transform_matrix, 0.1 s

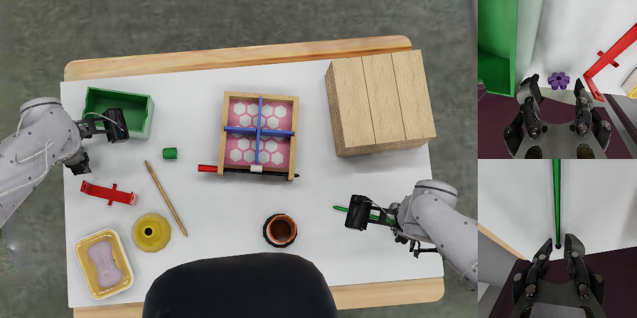R 250 -354 20, 0 -1 -100, 95 -32 0, 22. L 443 307 34, 0 -1 -100, -97 -23 0, 64. Camera 186 -9 1345, 17 -1 -99, -8 -100 0
right matrix: 0.322 0.947 -0.005 0.250 0.946 -0.322 -0.014 -0.354 -0.015 0.000 -1.000 0.020; gripper: 0.022
left matrix: 0.227 -0.974 0.000 0.443 -0.974 -0.227 -0.007 0.307 0.007 0.002 -1.000 0.034; gripper: 0.064

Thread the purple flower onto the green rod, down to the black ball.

right matrix: 0.323 0.946 -0.005 0.250 0.946 -0.323 -0.014 -0.354 -0.015 0.000 -1.000 0.014
left matrix: 0.226 -0.974 -0.004 0.441 -0.974 -0.226 -0.005 0.308 0.004 0.005 -1.000 0.027
